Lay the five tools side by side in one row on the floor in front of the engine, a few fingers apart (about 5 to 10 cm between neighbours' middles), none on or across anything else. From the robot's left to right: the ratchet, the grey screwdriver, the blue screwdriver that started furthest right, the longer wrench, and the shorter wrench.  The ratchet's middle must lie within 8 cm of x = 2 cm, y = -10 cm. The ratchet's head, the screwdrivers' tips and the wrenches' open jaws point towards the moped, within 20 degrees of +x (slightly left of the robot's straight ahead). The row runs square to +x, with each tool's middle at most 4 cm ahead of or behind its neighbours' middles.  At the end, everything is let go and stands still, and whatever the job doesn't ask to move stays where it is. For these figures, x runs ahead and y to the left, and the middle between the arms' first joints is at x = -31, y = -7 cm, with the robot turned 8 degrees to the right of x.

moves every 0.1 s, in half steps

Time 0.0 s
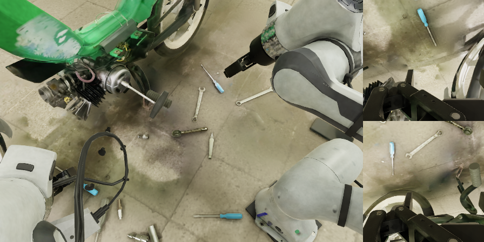C558 R540629377470587539420499440089e621587249 L426630287471588538420500440088e502586157

L502520501497506497500
L503542500494512495500
L506586502485526490493
L508620506480538487493
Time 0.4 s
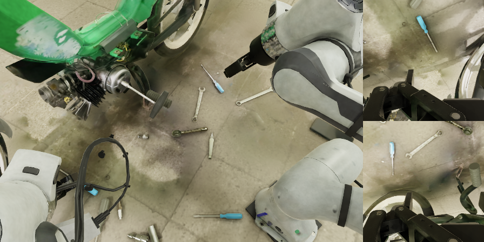C558 R540629377470587539420499440089e621587249 L426635286473589536418498443088e501586158

L511648512477546484488
L513664516474550482495
L513670516470552483490
L510670516468552485495
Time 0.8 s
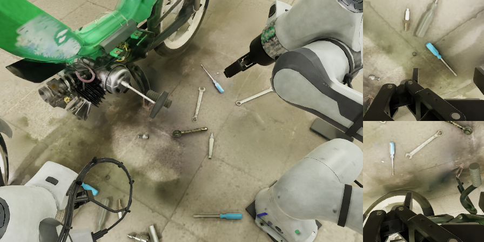C558 R540629377470587539420499440089e621587249 L429661286490596527406499466073e488575165

L507670516468552489490
L504670514466552491495
L503668513465552495491
L500664513466550498495
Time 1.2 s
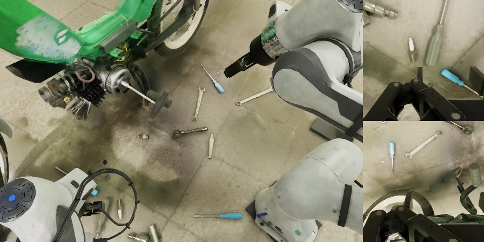C558 R540629377470587539420499440089e621587249 L431686286499599512400500491063e475563185

L496634515472542500493
L493604518477534500500
L489562520484522500500
L488528518492514501500
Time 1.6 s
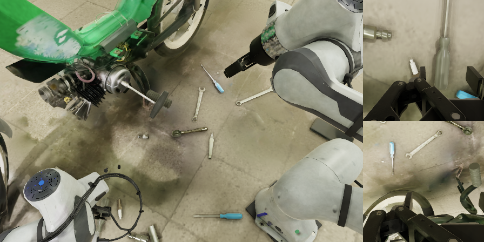C558 R540629377470587539420499440089e621587249 L432702287501600500400501506058e465559205

L487506516499508502500
L490494512502506501500
L491492508503506503500
L492492507502506501500
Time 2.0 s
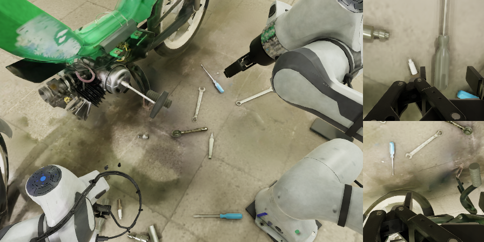C558 R540629377470587539420499440089e621587249 L432703288501600499400501508058e464559208

L492494507
L495494503
L497496500
hold
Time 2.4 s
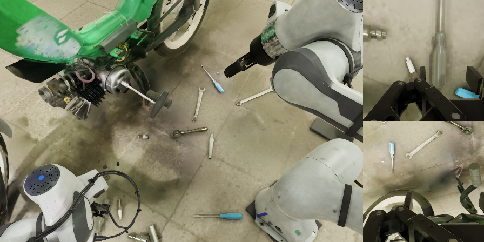C558 R540629377470587539420499440089e621587249 L430702289500600500400500510058e464559208

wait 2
L499526507500498500500
L499552517
L499574520500496500500
L501588518
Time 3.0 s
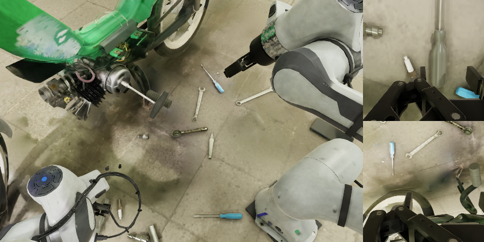C558 R540629377470587539420499440089e621587249 L430706290500600501401500510058e462559213

L500588516496494499500
L500570516496494499500
L500556516498492499500
L502546514500492500500
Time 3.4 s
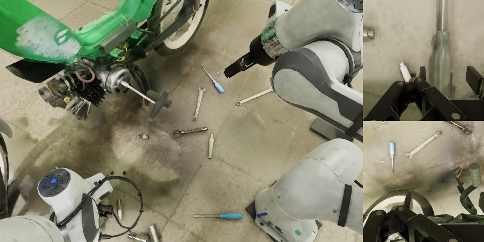C558 R540629377470587539420499440089e621587249 L430715291500600500401500510058e458561224

L502540510500492500500
L504534508500492500500
L504532508500492500500
L504532508500494500500
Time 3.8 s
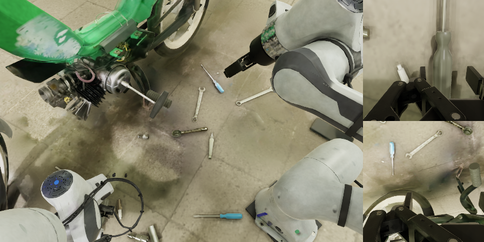C558 R540629377470587539420499440089e621587249 L430718291500600500401500510058e457562228

L505530507500494500500
L505530507500494500500
L505528507500494500500
L505524507500494500500
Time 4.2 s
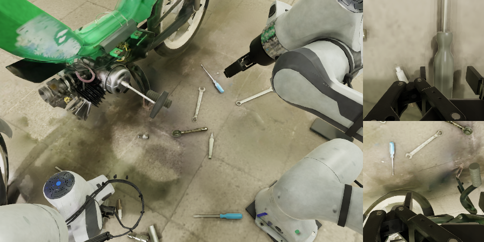C558 R540629377470587539420499440089e621587249 L430721291500600500401500510058e456563231

L505520507500494500500
L505516507500494500500
L505514507500494500500
L505512504
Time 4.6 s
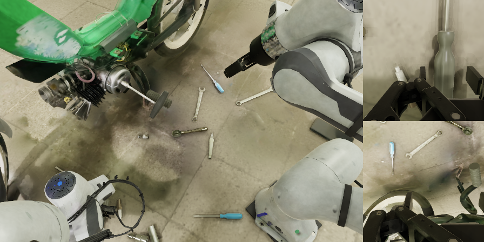C558 R540629377470587539420499440089e621587249 L430722292500600500400500509058e455564232

L505510504
L503506503
hold
hold
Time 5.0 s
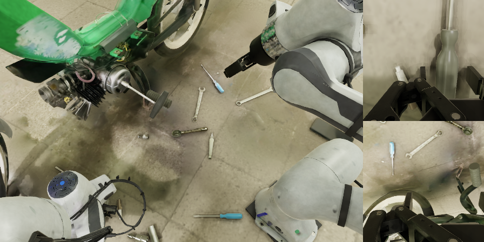C558 R540629377470587539420499440089e621587249 L430723292500600499400500507058e455564234

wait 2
L500496497
L500496497
L500496497
L500496497
L500496497
L500496497
L500496497501498498460
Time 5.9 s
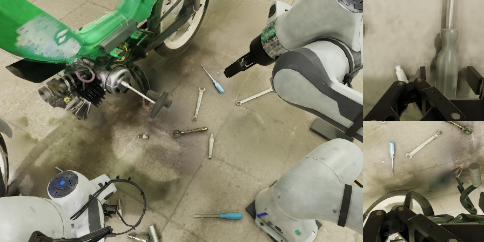C558 R540629377470587539420499440089e621587249 L430723292500600499400500508058e455564234

L500494497501500498460
L500494497501500498460
L501496498500500500460
L501488498500500500470
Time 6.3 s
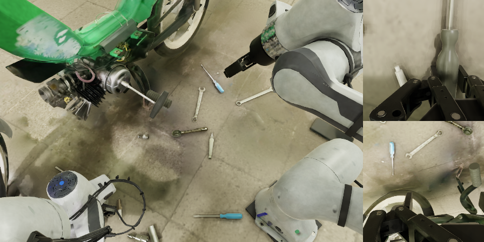C558 R540629377470587539420499440089e621587249 L430723292500600500400500507030e455564234

L501482498500500500470
L501464498500500500470
L503450497
L507422495498504499490
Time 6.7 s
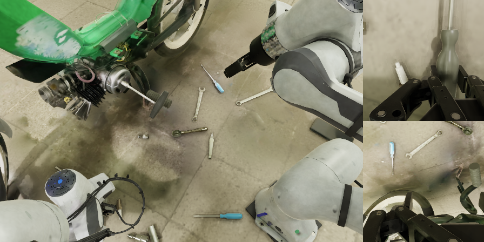C558 R540629377470587539420499440089e621587249 L430720293500600500400500507030e456563230

L511400496500508500490
L534400499500532500490
L554410503501556498490
L589440505501590498490
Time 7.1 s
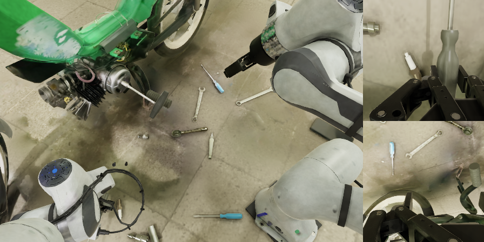C558 R540629377470587539420499440089e621587249 L433707295499600500403500524030e461560218

L615468507500614500490
L632488511498630499490
L638496513497636497490
L636496517497638497490
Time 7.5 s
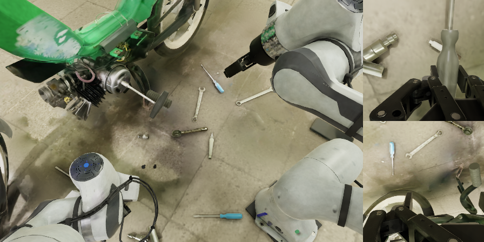C558 R540629377470587539420499440089e621587249 L451705297498600500438499578030e465559213

L634494518497640497490
L633494520497640497490
L632492524497640497490
L631496528497638497490
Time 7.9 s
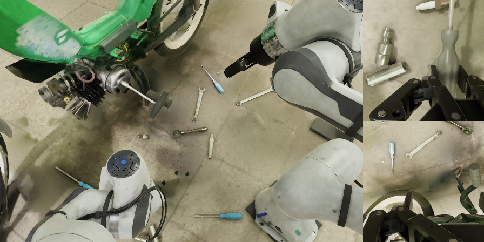C558 R540629377470587539420499440089e621587249 L471704300498600502507499600030e467559214

L630502530495636496490
L613530529494614498490
L595558525494596498490
L565584521494562498490
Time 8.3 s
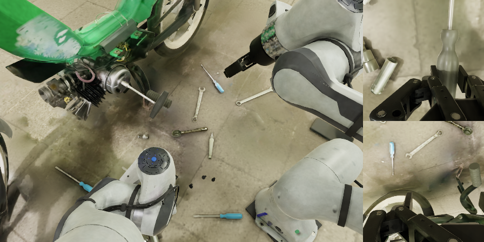C558 R540629377470587539420499440089e621587249 L486705302499600502561499579030e469560218

L539602521494536498490
L522596518494518498490
L512584517494510498490
L509564518496508499490
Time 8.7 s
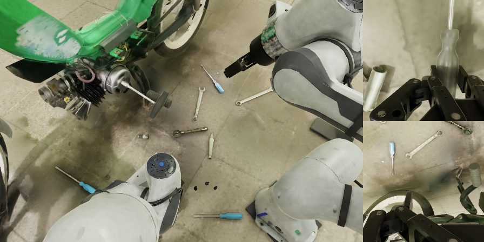C558 R540629377470587539420499440089e621587249 L489717302500600501568500573030e471563230

L506548518497506500490
L505536517
L503530515
L503524515
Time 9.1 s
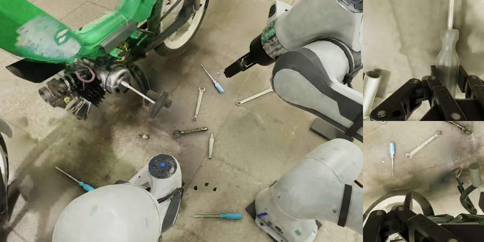C558 R540629377470587539420499440089e621587249 L490720302500600500568500573030e472564235

L502520514
L502518514
L503516513
L501516511
L501516511
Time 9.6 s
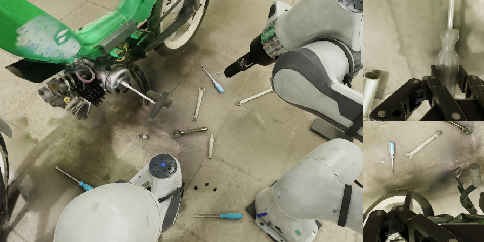C558 R540629377470587539420499440089e621587249 L490721303500600500569500572030e472565236

L501516511
L501514508
L499510504
L499504502
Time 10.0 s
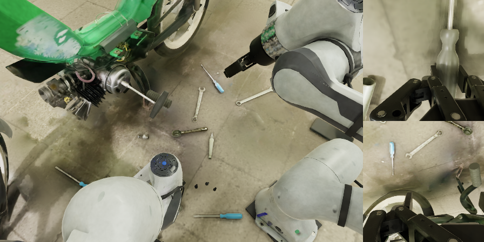C558 R540629377470587539420499440089e621587249 L490723304500600499570501572030e472566239

hold
L498494499
L498494499
L498494499
L498494499
L498494499
L498494499
L498494499
L498494499
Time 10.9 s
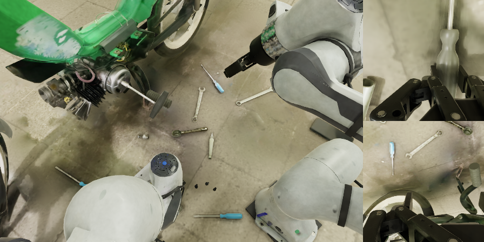C558 R540629377470587539420499440089e621587249 L490723304499600499570501572030e472566240

L498494499501500498523
L498494499501500498523
L500486497500500500523
L499482494500498500514
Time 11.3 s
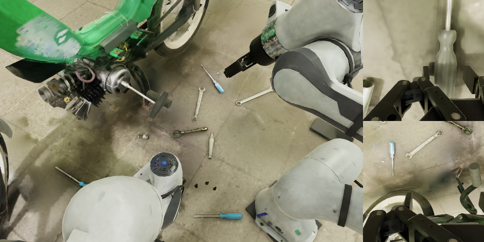C558 R540629377470587539420499440089e621587249 L490722305500600501570500571052e472566239

L499468492
L497456487
L492430481
L488406477
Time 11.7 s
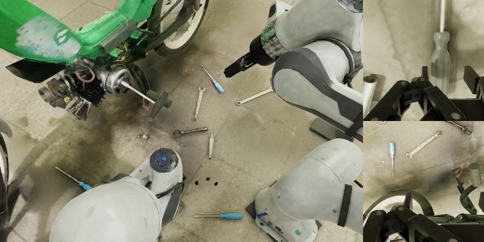C558 R540629377470587539420499440089e621587249 L490716306499600501570500571053e471563232

L459398462
L435400447
L406416429
L387430417
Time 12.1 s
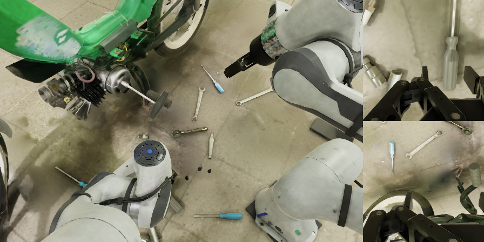C558 R540629377470587539420499440089e621587249 L482703304498600501571501571053e468560217

L381440412498496496505
L381444412498498496505
L381444415500498497506
L382444418
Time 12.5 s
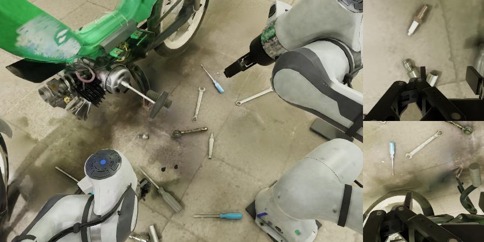C558 R540629377470587539420499440089e621587249 L464694293500600500570500572058e464559197

L380442419
L381442422
L382444423
L385444426
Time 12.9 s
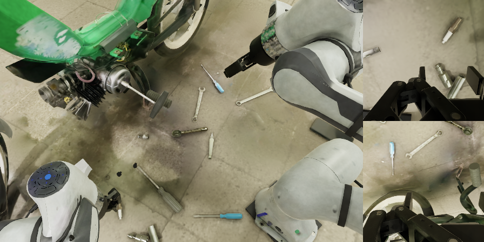C558 R540629377470587539420499440089e621587249 L443684282500600500570500572059e465564179

L406454438
L426464448
L457478468e499518463
L478490480e493510479
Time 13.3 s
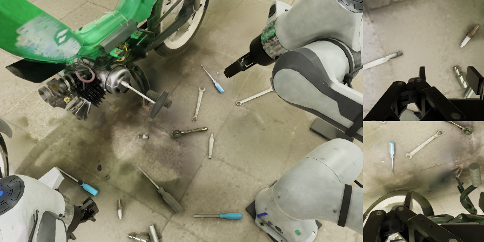C558 R540629377470587539420499440089e621587249 L432679275500600502570499572059e467568170

L492496488
L498498493
L499498494
L499498494
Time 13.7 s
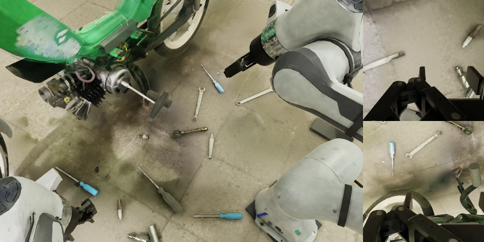C558 R540629377470587539420499440089e621587249 L431679275500600501570499571059e467568169

L499498494
L500496497
L500496500
L499496502
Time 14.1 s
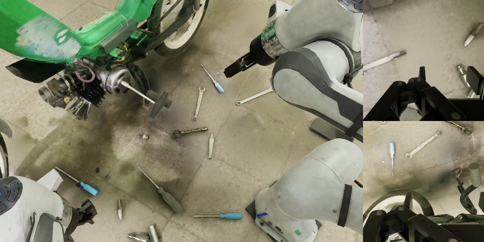C558 R540629377470587539420499440089e621587249 L431679274500600500570500571059e467568169

L499496502
L499496502
hold
R503502503498502499500e496496499
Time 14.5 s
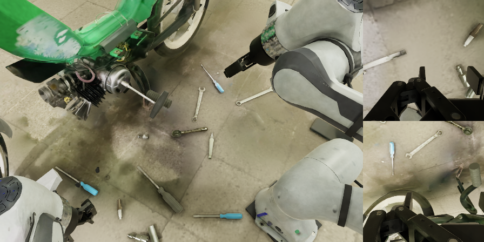C558 R540629377470587539420499440089e621587249 L431679274500600500570500572059e466568168

R510508510499508494500e482488501
R522516523496518489500e460474501
R540530540495530481500e432456505
R557542556494542472500e402438511
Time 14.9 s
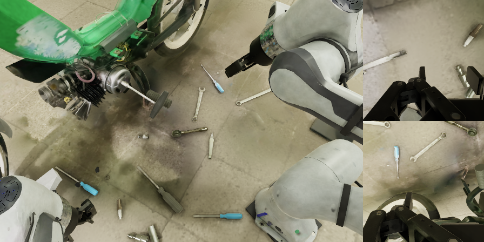C558 R543631379475588540416501445089e617585249 L431678274500600500570500572059e466568168

R572554570490552464500e376422526
R582562584489558460500e356410548
R589574590485564457500e345402575
R595588592483566458500e341402605
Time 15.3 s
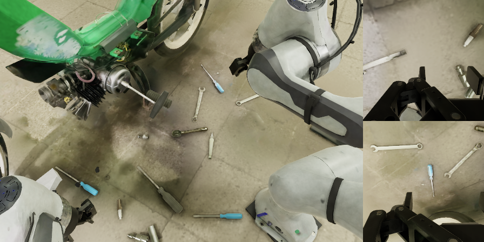C558 R556642388504592538406516470089e599575253 L431678274500600500570500572059e466568168

R601602591481568459500e344406636
R602616587479568462500e359416666
R603632580476568466500e381428692
R599644569477566471500e412442714
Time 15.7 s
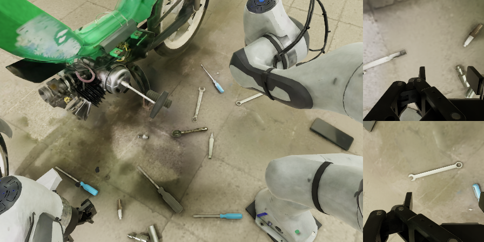C558 R572659397533592521406533501089e579564272 L431678274500600500570500572059e466568168

R589656559476562478500e447458729
R576666549477560487500e486476735
R561670539480558497500e525494733
R543668532483558505500e565512722
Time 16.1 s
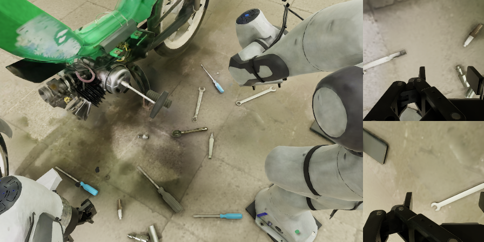C558 R584680401544590501412543522089e573560299 L431678274500600500570500572059e466568168

R523658529489556514500e602528702
R505646529491556521500e628542680
R491626534497558526500e650554652
R479604545504562534500e674566622
